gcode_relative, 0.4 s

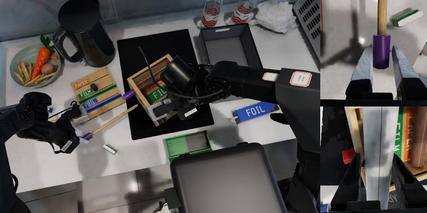R 347 -47 145, 25 25 -94, 93 22 31, 30. L 317 258 69, -13 -40 -91, -90 -34 28, 20. Camera 162 40 743, 29 -7 -96, -24 -97 0

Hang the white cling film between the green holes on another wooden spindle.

T1 G91 G1 X36.2 Y5.1 Z-9.2 A0.5 B-4.9 C3.3 S0.0
T2 G91 G1 X-0.2 Y-1.9 Z0.0 A0.0 B0.0 C0.0 S0.0
